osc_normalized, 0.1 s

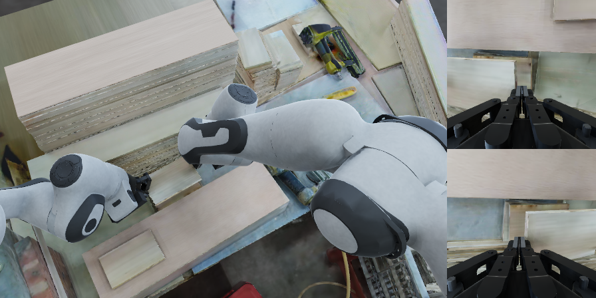R 626 -6 131, 3 36 -93, -33 89 33, 1. L 576 165 130, 14 -30 -94, -26 91 -33, 1. Camera 156 48 1097, 45 -13 -88, -27 -96 0

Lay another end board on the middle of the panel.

[0.004, -0.001, 0.001, 0.000, 0.000, 0.000, 0.99, 0.001, -0.002, 0.002, 0.000, 0.000, 0.000, 1.00]
